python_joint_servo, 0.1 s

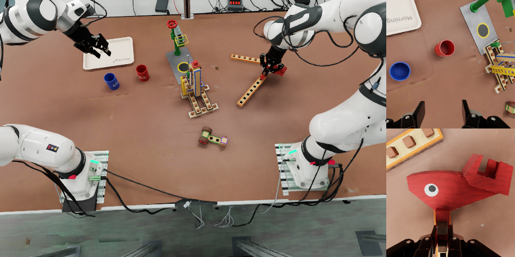R joints -4 13 14 -135 13 137 43, 452 -408 76, -20 17 -97, -69 -73 1, 19. L joints -18 -21 8 -140 -21 121 10, 422 369 300, 1 -37 -93, -17 -92 36, 57. Camera -257 11 1030, 39 -1 -92, -5 -100 -1
right.servo_j([-0.075, 0.235, 0.243, -2.349, 0.221, 2.394, 0.748])
right.gripper.move(0.019)
left.servo_j([-0.307, -0.359, 0.132, -2.446, -0.374, 2.117, 0.179])
left.gripper.move(0.057)

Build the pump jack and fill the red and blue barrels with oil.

right.servo_j([-0.073, 0.263, 0.243, -2.338, 0.220, 2.415, 0.743])
right.gripper.move(0.000)
left.gripper.move(0.058)
